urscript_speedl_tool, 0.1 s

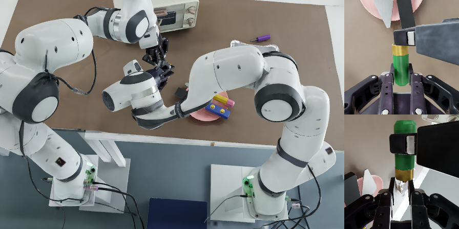R 14 966 594, 58 50 64, 13 -83 54, 21. L -28 980 636, 24 96 -16, -62 2 -78, 26. Camera 1111, 2 92 38, 100 -2 0

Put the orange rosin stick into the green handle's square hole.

speedl(in_tool([-0.011, 0.000, -0.037, 0.00, 0.00, 0.00]), a=5) # right
rq_move(193) # right
speedl(in_tool([0.001, 0.021, 0.009, -0.03, 0.00, -0.02]), a=5) # left
rq_move(254) # left
